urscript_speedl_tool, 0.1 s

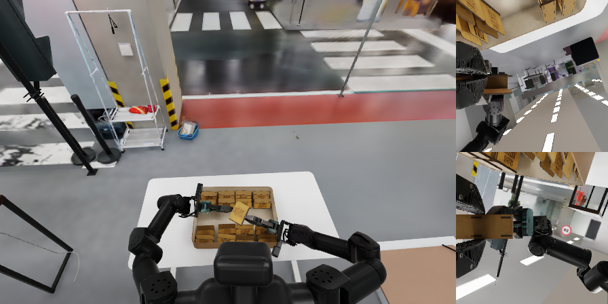R 82 1027 517, -94 -14 31, 4 -95 -31, 34. L 16 1025 558, 100 5 -6, 3 -95 -31, 3. Camera 1249, -1 72 69, 100 1 0

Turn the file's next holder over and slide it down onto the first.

speedl(in_tool([0.000, 0.000, 0.000, 0.00, 0.00, 0.00]), a=5) # right
rq_move(199) # right
speedl(in_tool([0.000, 0.000, 0.000, 0.00, 0.00, 0.00]), a=5) # left
rq_move(255) # left
